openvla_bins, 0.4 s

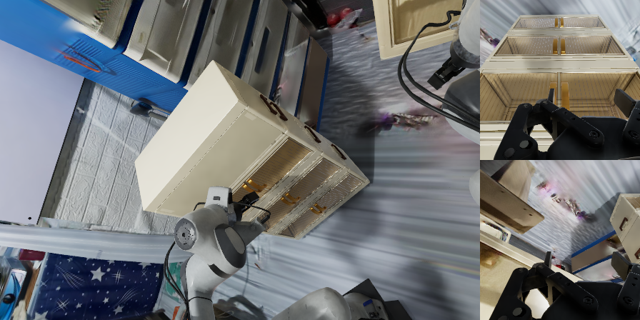R 469 -207 633, 43 -5 90, -66 67 35, 88. L 24 153 973, 43 -4 90, -66 67 35, 88. Camera 1373, -68 -29 -67

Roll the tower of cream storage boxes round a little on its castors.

128 128 128 128 128 128 255 138 122 130 128 128 128 255
